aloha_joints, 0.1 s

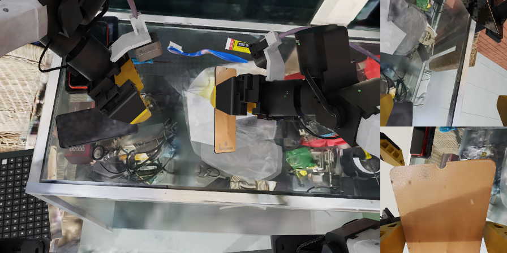R joints 19 75 43 -23 -36 24, 262 -112 134, 25 72 -65, 23 -69 -68, 67. L joints -26 108 82 -63 49 39, 261 42 137, -32 -68 -66, -80 -18 57, 93. Camera 2 1 707, 34 -7 -94, -2 -100 7
[-0.461, 1.887, 1.437, -1.104, 0.851, 0.681, 0.99, 0.339, 1.304, 0.752, -0.395, -0.629, 0.426, 0.71]

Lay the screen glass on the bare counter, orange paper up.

[-0.481, 1.825, 1.486, -1.164, 0.598, 0.752, 1.00, 0.408, 1.393, 0.886, -0.554, -0.442, 0.419, 0.66]
